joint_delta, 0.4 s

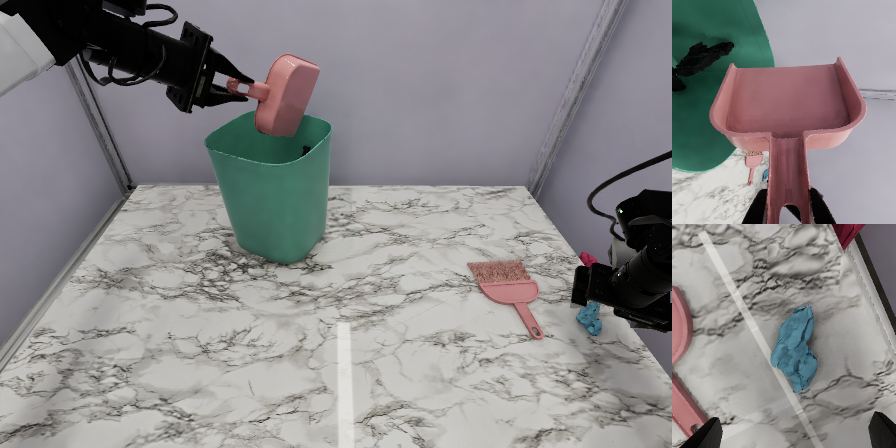R joints -8 81 49 -41 7 17, 282 -464 69, 28 -15 -95, -46 -89 1, 85. L joints -22 109 128 -50 26 -71, 447 138 385, 56 -68 -48, 24 -42 87, 21. Camera -90 -1 568, 77 -1 -64, 0 -100 1

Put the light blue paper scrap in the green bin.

R496545444629513508501 L548567557470600375479
